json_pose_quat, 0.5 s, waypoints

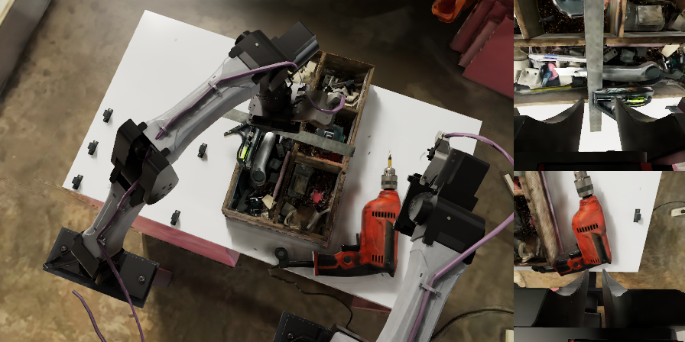R 267 -279 188, 32 1 -95, 0 -100 -1, 18. L 380 23 127, -6 -30 -95, -99 -7 9, 42. Camera 55 -72 1112, 22 8 -97, 35 -94 0
{"right": {"position": [0.267, -0.279, 0.188], "rotation": [0.003, -0.987, -0.001, -0.160], "gripper": 0.018}, "left": {"position": [0.380, 0.023, 0.127], "rotation": [0.134, 0.726, -0.669, 0.081], "gripper": 0.042}}

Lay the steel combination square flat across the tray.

{"right": {"position": [0.266, -0.279, 0.188]}, "left": {"position": [0.359, 0.093, 0.167], "rotation": [0.133, 0.758, -0.623, 0.141]}}
